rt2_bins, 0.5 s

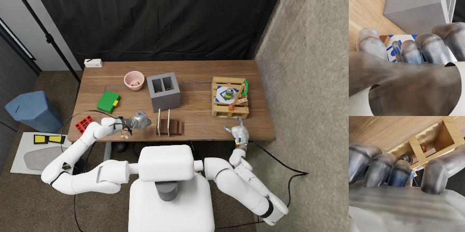R 387 -424 90, 72 44 -53, -45 88 12, 95, tips -57 -118 216, -67 -232 217, -19 -163 137, 1 -167 131, 22 -172 125. L 417 158 152, 72 3 -70, 11 -99 7, 34, tips -44 140 215, -44 196 218, -11 152 136, 10 155 132, 31 158 127. Camera -188 -30 1350, 46 -1 -89, -4 -100 -1

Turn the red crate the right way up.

0 128 128 128 128 128 128 0 128 128 128 128 128 128 128 128 128 128 128 128 128 128 128 123 170 117 129 126 146 136 127 126 128 127 131 128 128 128 128 128 128 128 128 128 128
